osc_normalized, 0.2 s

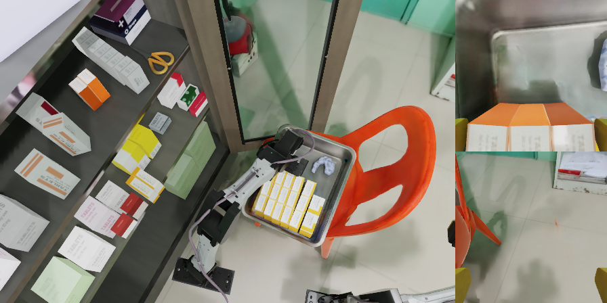R 275 -498 299, 84 3 -54, 2 -100 -3, 94. L 453 17 99, 44 -14 -89, -31 -95 0, 93. Camera -19 -5 1251, 36 19 -91, 23 -97 -11

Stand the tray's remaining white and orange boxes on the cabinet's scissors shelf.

[0.000, 0.000, 0.000, 0.000, 0.000, 0.000, -1.00, 0.000, 0.000, 0.004, -0.003, 0.004, 0.000, -1.00]
